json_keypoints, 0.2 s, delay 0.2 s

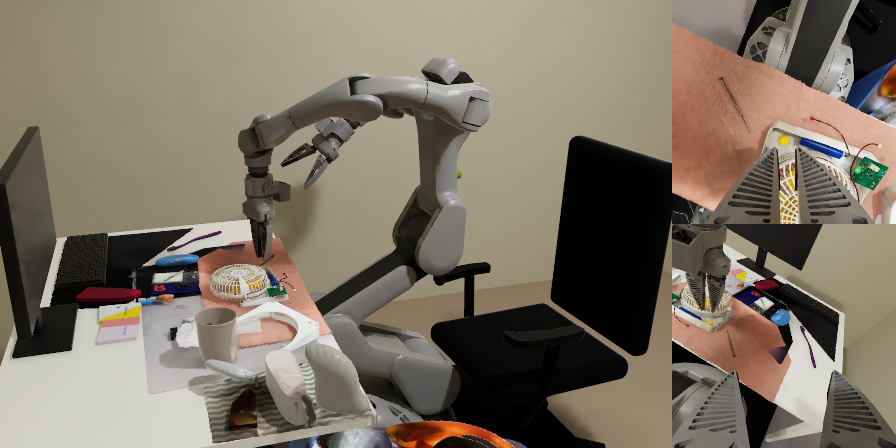R 369 -263 227, 78 2 -63, 31 -88 36, 119. L 550 6 79, 0 1 -100, -33 94 1, 22. Camera 962 1748 820, -32 -88 -34, -94 34 0
{"right": {"points": [276.4, -264.9, 302.4, 347.9, -201.8, 201.9, 391.1, -323.7, 251.5]}, "left": {"points": [550.4, 5.1, 198.8, 543.2, 25.5, 78.9, 557.0, -13.8, 78.7]}}

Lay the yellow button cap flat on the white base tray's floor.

{"left": {"points": [542.5, 4.2, 240.5, 531.7, 33.1, 120.4, 552.9, -25.4, 120.6]}}
